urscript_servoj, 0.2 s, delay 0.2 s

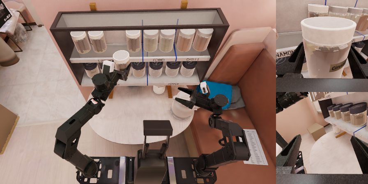R joints -2 81 -28 -72 68 35, 284 -174 624, 41 91 8, 86 -36 -37, 99. L joints -30 88 -76 -20 6 -5, 393 106 746, 91 -42 7, -42 -90 7, 79. Camera -173 23 1320, 57 1 -82, -1 -100 -3
servoj([-0.0284, 1.4117, -0.4878, -1.2508, 1.1821, 0.6048]) # right
rq_move(1) # right
servoj([-0.5173, 1.5289, -1.3217, -0.3418, 0.1000, -0.0850]) # left
rq_move(52) # left

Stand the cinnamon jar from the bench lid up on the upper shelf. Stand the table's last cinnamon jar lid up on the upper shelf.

rq_move(0) # right
servoj([-0.4938, 1.5544, -1.4106, -0.3265, 0.3317, 0.0049]) # left
rq_move(156) # left
